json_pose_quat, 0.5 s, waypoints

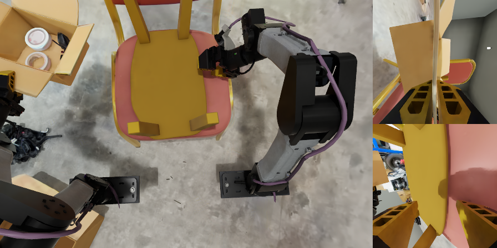R 363 -103 502, 2 71 -70, 2 -70 -71, 70. L 301 402 644, 96 -17 -20, 20 -5 98, 5. Camera 62 -8 1170, 19 -3 -98, -5 -100 2
{"right": {"position": [0.363, -0.103, 0.502], "rotation": [0.387, -0.922, -0.006, -0.014], "gripper": 0.070}, "left": {"position": [0.301, 0.402, 0.644], "rotation": [0.482, 0.598, 0.494, 0.408], "gripper": 0.005}}

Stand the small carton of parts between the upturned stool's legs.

{"right": {"position": [0.378, -0.199, 0.554], "rotation": [0.357, -0.934, -0.005, -0.017]}, "left": {"rotation": [0.482, 0.598, 0.493, 0.409], "gripper": 0.000}}
